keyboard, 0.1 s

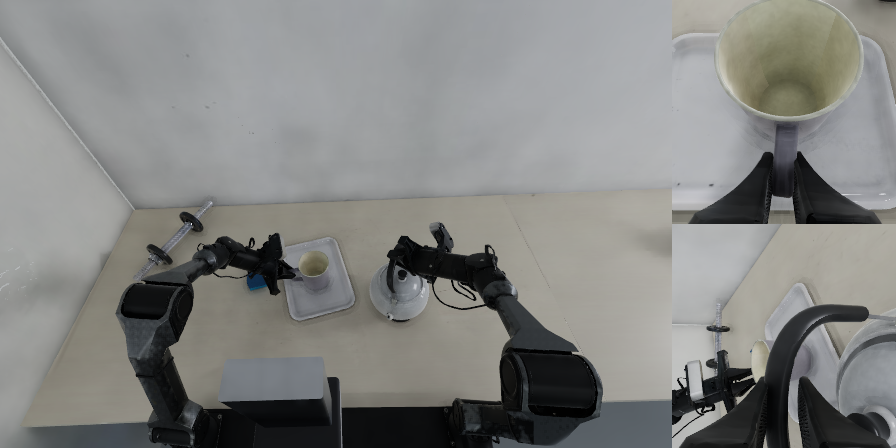R 132 683 435, -66 55 51, 54 82 -19, 20. L -159 808 465, 62 77 17, 26 1 -97, 12. Camera 887, -2 78 62, 100 3 0

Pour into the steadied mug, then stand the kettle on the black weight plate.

R> d2 f6 s2 x13 L> x3
